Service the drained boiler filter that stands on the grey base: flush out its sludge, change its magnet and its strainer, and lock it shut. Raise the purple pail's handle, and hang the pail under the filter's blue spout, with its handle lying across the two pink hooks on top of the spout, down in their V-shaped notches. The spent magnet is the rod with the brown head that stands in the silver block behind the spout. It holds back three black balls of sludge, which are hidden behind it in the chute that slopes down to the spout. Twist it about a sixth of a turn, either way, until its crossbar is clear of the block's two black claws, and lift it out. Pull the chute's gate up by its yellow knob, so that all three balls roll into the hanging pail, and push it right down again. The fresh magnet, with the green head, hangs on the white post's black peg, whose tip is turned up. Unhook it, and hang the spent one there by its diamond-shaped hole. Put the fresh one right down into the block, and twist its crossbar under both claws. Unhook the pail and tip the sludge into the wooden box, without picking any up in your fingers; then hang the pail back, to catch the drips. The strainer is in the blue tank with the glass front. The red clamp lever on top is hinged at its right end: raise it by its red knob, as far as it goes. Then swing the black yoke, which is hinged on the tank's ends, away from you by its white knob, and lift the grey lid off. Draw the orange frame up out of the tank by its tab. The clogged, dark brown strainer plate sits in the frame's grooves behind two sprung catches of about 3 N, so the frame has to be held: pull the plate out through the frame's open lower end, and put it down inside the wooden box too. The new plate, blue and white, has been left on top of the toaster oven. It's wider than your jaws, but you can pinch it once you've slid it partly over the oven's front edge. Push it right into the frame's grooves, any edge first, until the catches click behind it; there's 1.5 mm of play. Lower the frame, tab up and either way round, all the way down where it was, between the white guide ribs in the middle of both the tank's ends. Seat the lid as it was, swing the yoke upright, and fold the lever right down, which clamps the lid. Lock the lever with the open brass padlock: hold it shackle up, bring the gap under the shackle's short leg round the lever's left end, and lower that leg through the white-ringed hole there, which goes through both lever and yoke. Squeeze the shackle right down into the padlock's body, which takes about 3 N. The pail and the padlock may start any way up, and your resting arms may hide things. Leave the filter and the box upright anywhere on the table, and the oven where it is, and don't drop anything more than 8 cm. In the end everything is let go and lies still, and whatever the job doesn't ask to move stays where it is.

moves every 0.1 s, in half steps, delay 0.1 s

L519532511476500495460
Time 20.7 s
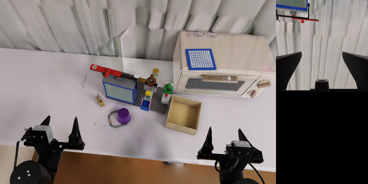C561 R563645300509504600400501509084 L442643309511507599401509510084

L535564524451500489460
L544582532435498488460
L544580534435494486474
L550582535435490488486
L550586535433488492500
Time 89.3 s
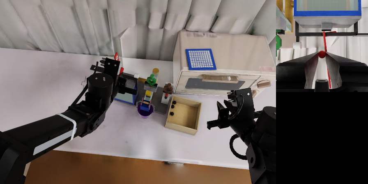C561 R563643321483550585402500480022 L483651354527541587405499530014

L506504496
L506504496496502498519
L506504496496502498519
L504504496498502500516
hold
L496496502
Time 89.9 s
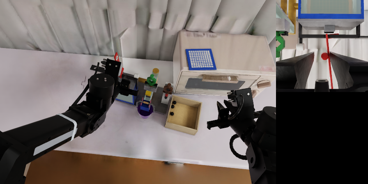C561 R563643321483550585402500480022 L484652353529543586405501531032

L496496502
L498498502
L498498502
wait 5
L493490480500500500495
L486480461498500498495
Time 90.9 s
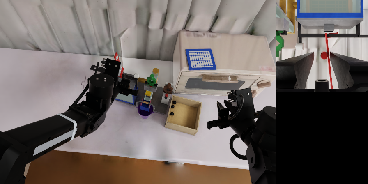C561 R563643321483550585402500480022 L484651353528542586405500531031

L491472448482498495500
L501476446464498494500
L518486463460496502500
L531494478467496512500
L546522501475498515500
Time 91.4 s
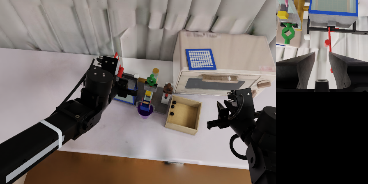C561 R563643321483550585402500480022 L486643345527556578404505529027

L553540521479500515500
L552552531485504511500
L548546533488506507500
L529526520494504504500
L516510503
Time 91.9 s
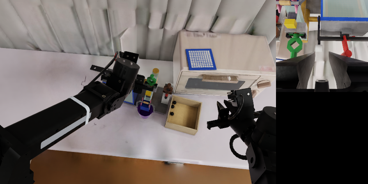C561 R563643321483550585402500480022 L496652352523567571405501530027

L506500498
hold
hold
hold
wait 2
L507516514
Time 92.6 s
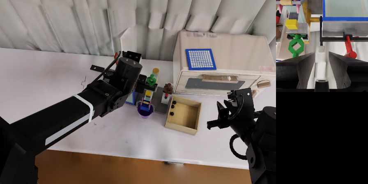C561 R563643321483550585402500480022 L497652351523567571405500531027

L512530529
L507524524
L501506512
L502492506
L500494504
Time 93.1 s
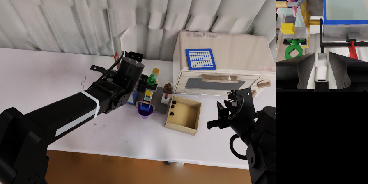C561 R563643321483550585402500480022 L498657355523568570405500531027

L500494504502500498473
L500496504502500498473
L500496502500500498485
L500496502500500498485
L500498502500500498485
L507500524490500503490
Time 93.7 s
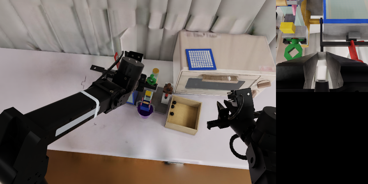C561 R563643321483550585402500480022 L498657355523568570405500531016

L514502543480500505490
L517512551474500507490
L515518547474500507490
L512524543474500507490
L512528537476498507490
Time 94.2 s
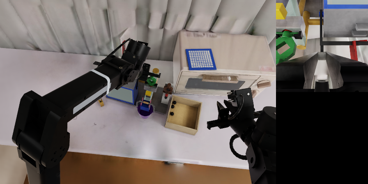C561 R563643321483550585402500480022 L502660366518581556405500531016

L510530532478498505490
L507530526480498505490
L503518514490500503490
L500506506
L500504506
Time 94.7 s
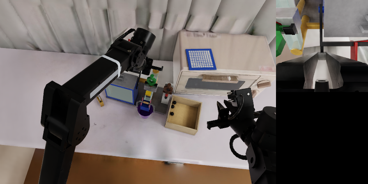C561 R563643321483550585402500480022 L503665370515588546405500531016

L500504506
L500504506500498498514
L500504506500498498509
L500504504500498500507
L500508494
L502506492
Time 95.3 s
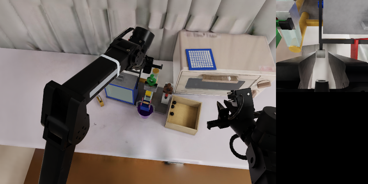C561 R563643321483550585402500480022 L503665372517587547405502530025

L500504492
L498502496
hold
hold
hold
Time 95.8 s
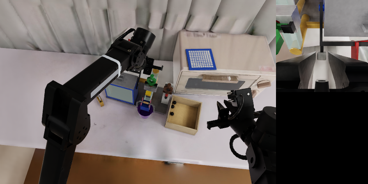C561 R563643321483550585402500480022 L503665371515588546405501530025

hold
L498480496
L494460492
L483448483500500498516
L473444477502502498516
L455434478504506494510
L443424483508510492500
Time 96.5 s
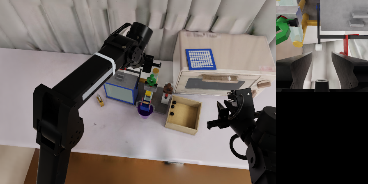C561 R563643321483550585402500480022 L498655367517587546405502531040

L449420481520510491500
L463426476530512490500
L481464475534510492500
L485494481534506494500
L477544481526498497500
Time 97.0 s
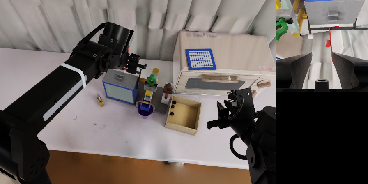C561 R563643321483550585402500480022 L488645360524577559407501536040

L467570482520494495500
L463578488512492493500
L464570494510490493500
L482530501508494494500
L494502506506498496500
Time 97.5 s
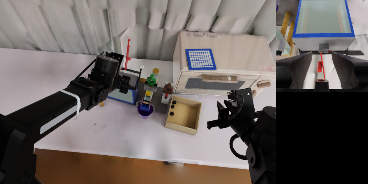C561 R563643321483550585402500480022 L481662355521573565405500532040

L502488508506500496500
L502492506
L500492504
L500494502
L500494502
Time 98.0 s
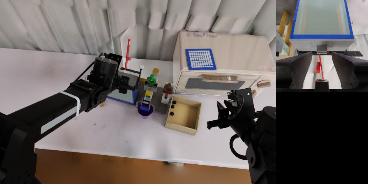C561 R563643321483550585402500480022 L481662356522572566405500531040

hold
hold
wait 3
L507518516
L512534531
L509530526
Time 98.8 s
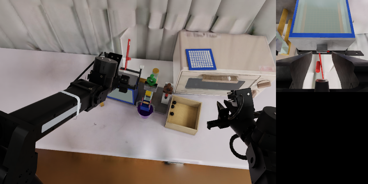C561 R563643321483550585402500480022 L481664358523571567405501531040

L503510512
L500498504
hold
L502502502500500500460
L502502502500500500460
